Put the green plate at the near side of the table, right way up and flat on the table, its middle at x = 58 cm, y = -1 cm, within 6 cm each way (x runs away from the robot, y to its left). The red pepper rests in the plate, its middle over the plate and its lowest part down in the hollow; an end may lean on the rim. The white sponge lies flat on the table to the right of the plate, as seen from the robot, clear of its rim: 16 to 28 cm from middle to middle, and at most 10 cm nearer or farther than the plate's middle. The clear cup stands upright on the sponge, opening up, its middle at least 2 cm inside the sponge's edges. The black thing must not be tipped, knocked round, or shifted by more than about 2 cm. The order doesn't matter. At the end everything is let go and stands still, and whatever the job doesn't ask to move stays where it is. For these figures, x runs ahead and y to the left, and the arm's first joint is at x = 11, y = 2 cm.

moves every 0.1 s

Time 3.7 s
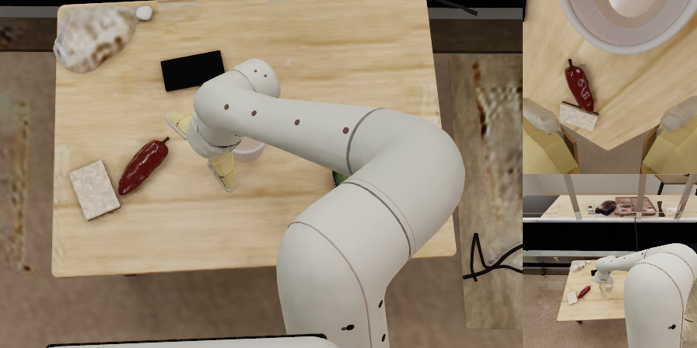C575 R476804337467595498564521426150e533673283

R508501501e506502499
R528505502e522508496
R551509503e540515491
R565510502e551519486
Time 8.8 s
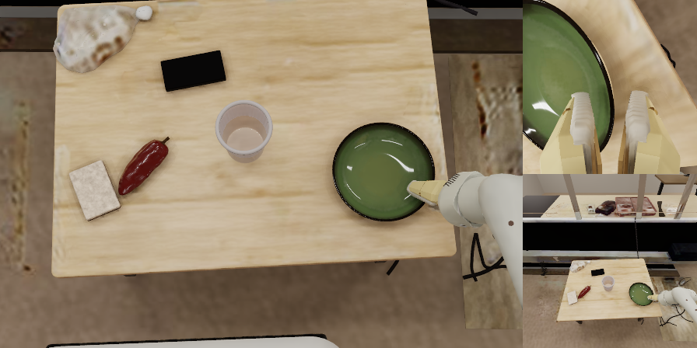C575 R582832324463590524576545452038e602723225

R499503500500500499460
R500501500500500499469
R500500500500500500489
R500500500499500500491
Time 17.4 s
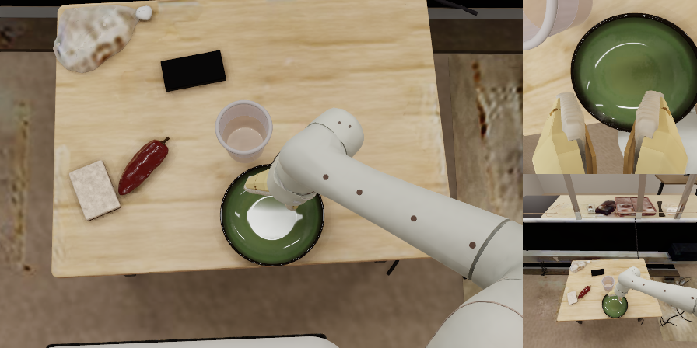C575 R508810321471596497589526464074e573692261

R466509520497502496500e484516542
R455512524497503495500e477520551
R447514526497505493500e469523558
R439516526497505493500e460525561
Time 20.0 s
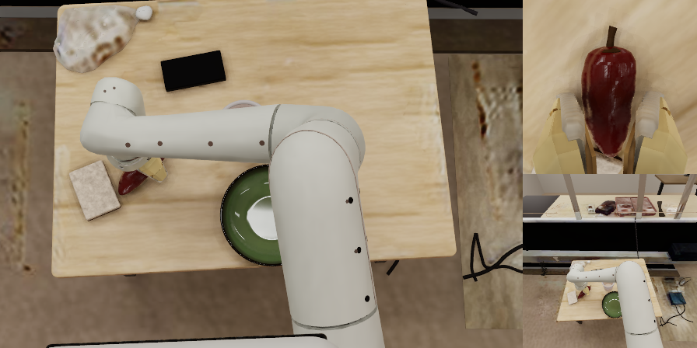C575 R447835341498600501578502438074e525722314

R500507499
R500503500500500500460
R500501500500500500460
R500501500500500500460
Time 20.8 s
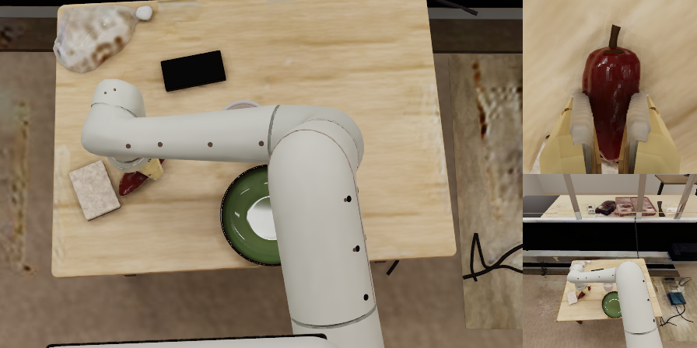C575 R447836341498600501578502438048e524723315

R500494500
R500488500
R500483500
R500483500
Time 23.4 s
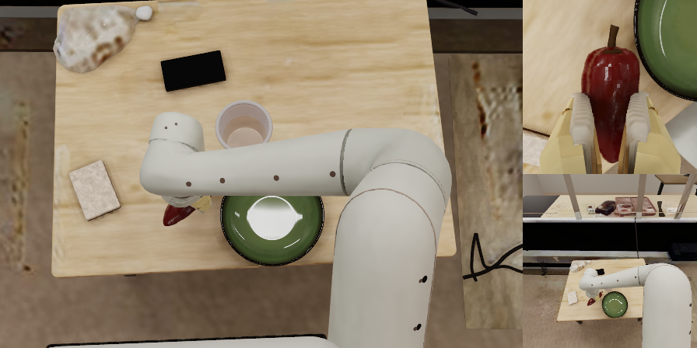C575 R473820322498600502571503429046e547697292

R540499497500507500490e527493477
R572497492499512500490e545487457
R590496485499516499490e552483443
R584496481500516499490e545484442
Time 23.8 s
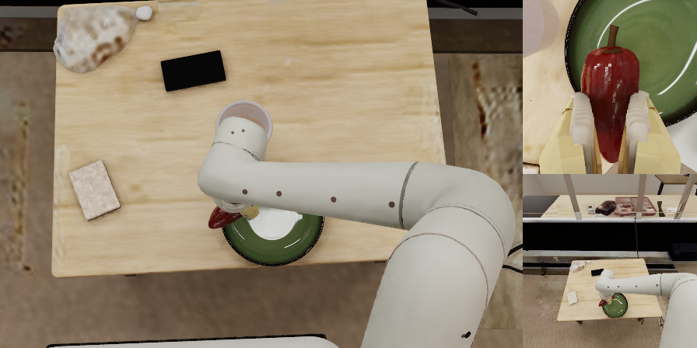C575 R499819317498600501558502419046e560693278

R558497484500511499490e530489457
R526498492500505499490e513496480
R505499498
hold
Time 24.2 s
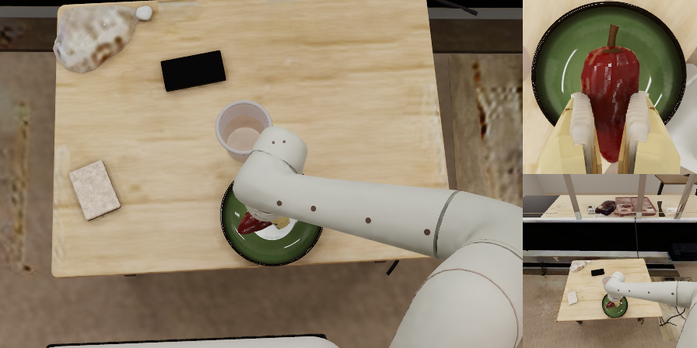C575 R509818314499600501553502415046e567691269

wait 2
R501507500
R501513500
R500516498
R500516499
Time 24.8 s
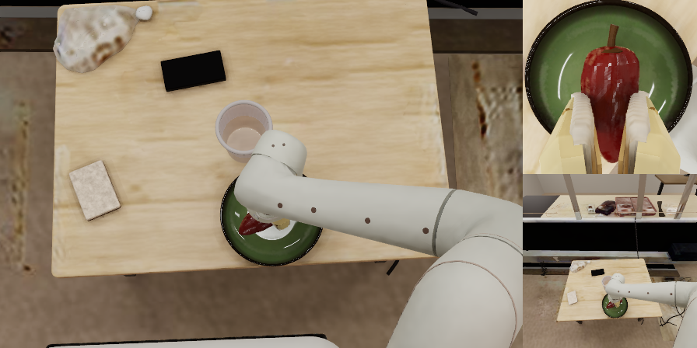C575 R510822315499600502552502415046e567693271

R500513499
R500514499
R500515499
R500517498
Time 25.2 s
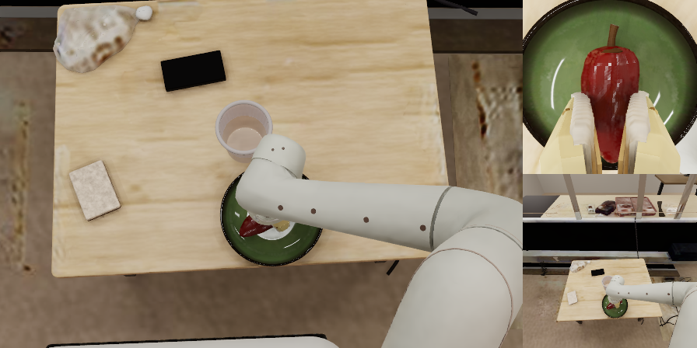C575 R510827315499600502552502415046e567696274

R500517499
R500514499
R500511499
R500511499
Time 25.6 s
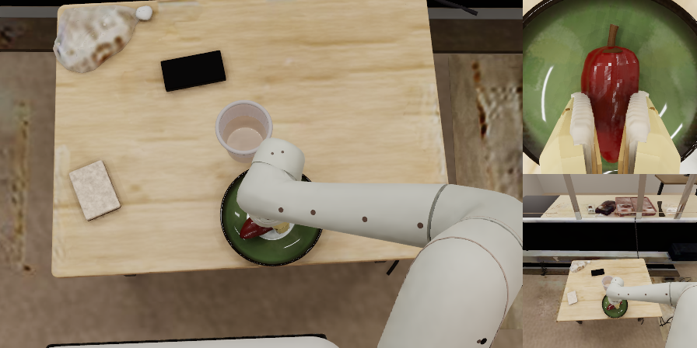C575 R510832315499600502552502415046e567699277

R500508499499500501521
R500504499499500501521
R500501500500500500518
hold
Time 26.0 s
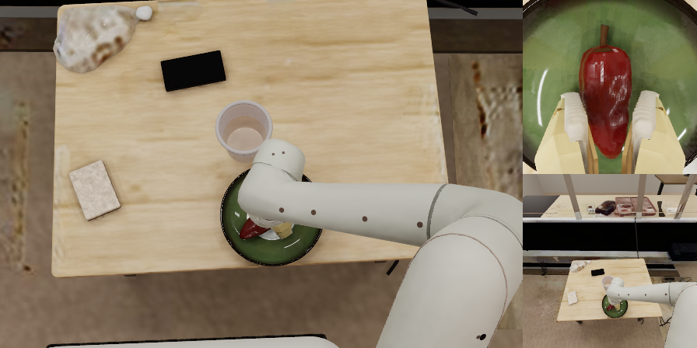C575 R510833314499600501552502415065e568700278

hold
hold
hold
R500494500
R500488500
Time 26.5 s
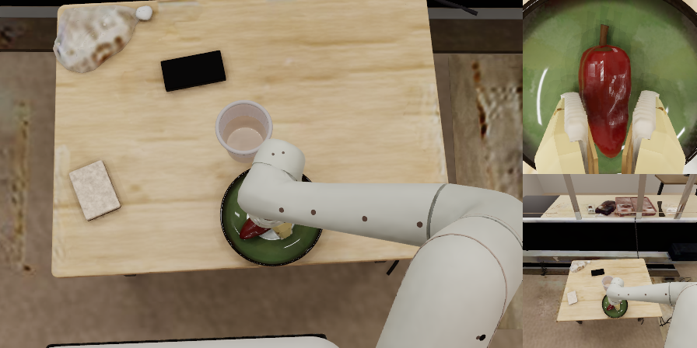C575 R510832314499600501553501415065e567699277

R500484500
R500483500
R500486501
R500486501500500500536
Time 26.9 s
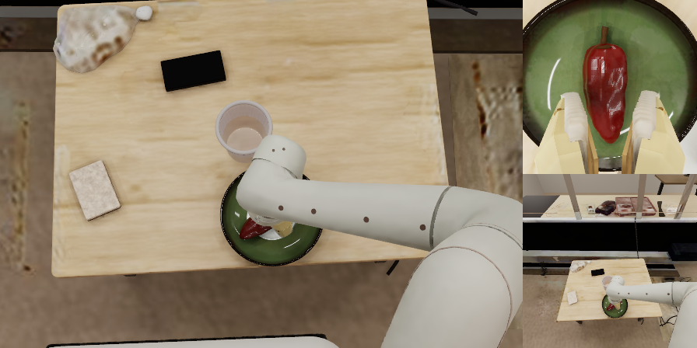C575 R510827314499600501553501415072e567696274

R500485501500500500536
R501483501500500500523
R501483501500500500506
R500486501
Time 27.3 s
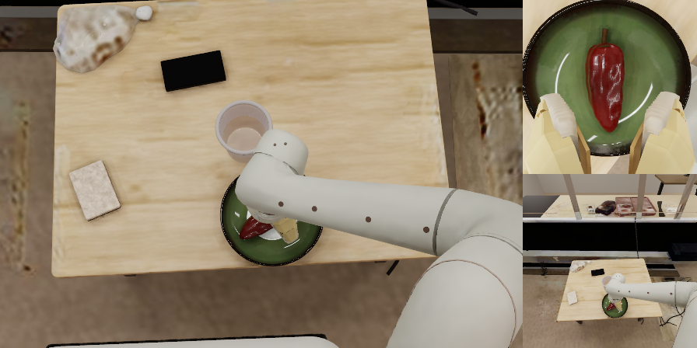C575 R510821314499600500553501415101e567693271

R500492501
R500497500
hold
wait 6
R496500503500498500500e498501503
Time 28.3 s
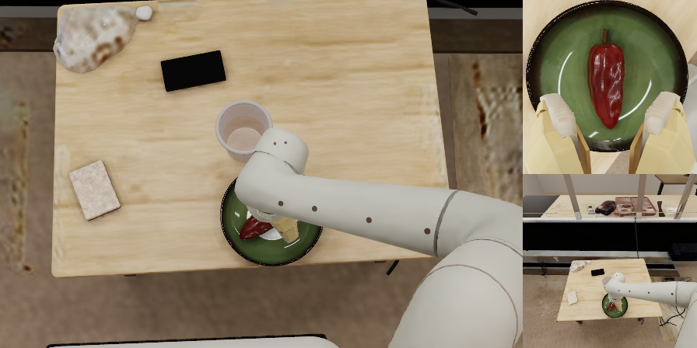C575 R510820314499600501553501415101e566692271

R485500510501492500500e493504513
R468501518501483501500e485510526
R450503524501475501500e476516539
R435505528501470501500e466520549
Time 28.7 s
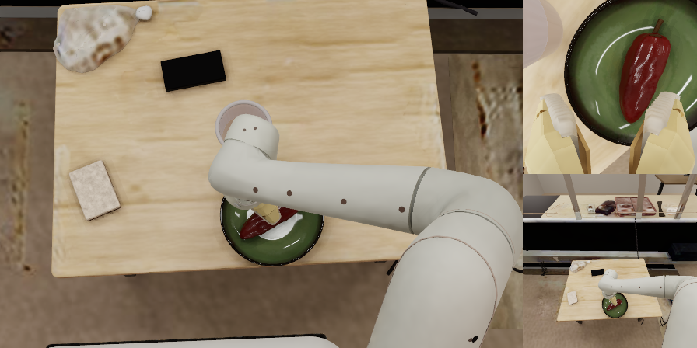C575 R497820322498600502574503433101e560696281

R423506527500465502500e457523554
R415507523500462501500e448526555
R411509518500462500500e441527553
R407510511500461500500e435528549
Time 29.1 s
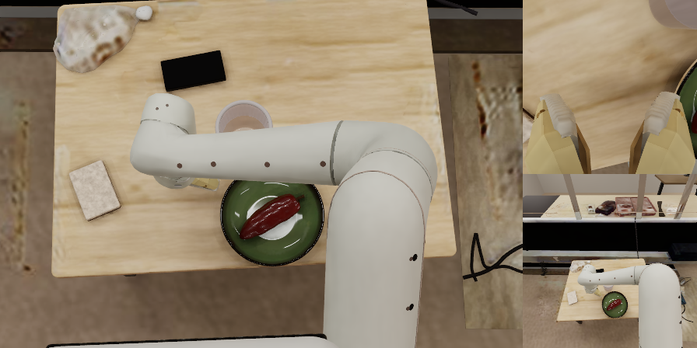C575 R465822332497600501598503480101e540705301

R408510504500462500500e432527542
R415510497499465500500e434526534
R423510492499469499500e438523526
R436509490500475499500e445520519
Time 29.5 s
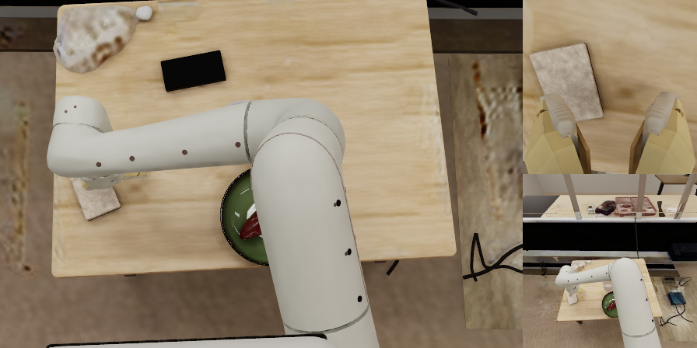C575 R434825332498600499596502527101e516714313

R451508490500481499500e458515512
R471505493500488499500e474509507
R487503497500495500500e488504503
R496502500
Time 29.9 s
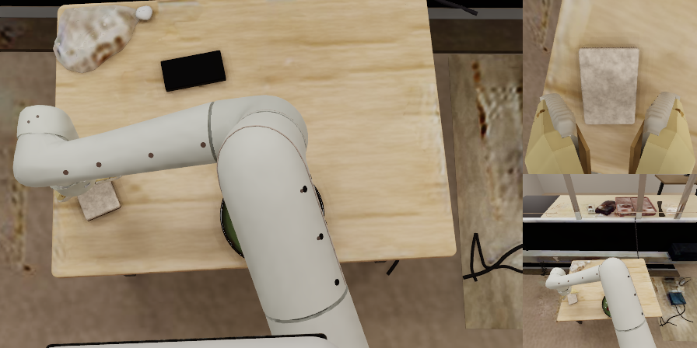C575 R424826330499600499591502541101e506718316

hold
hold
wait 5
R500506500
R500512500
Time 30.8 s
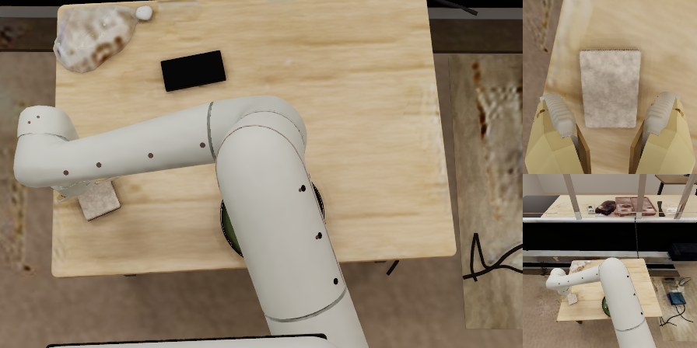C575 R423828330498600499591502541101e506719316

R501515499
R501515499
R501514499
R500509498
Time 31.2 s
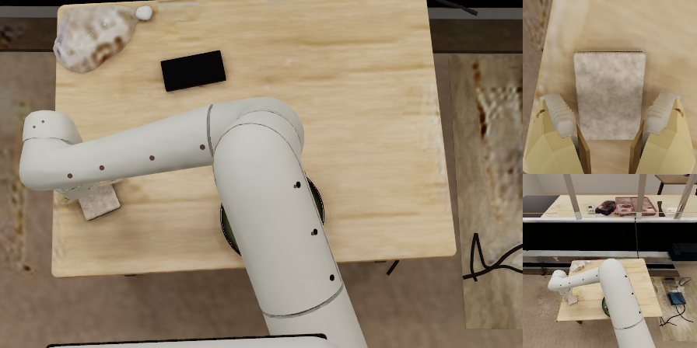C575 R423833330498600499591502541101e505722318

R500508498
R500509499
R501510499
R501506499
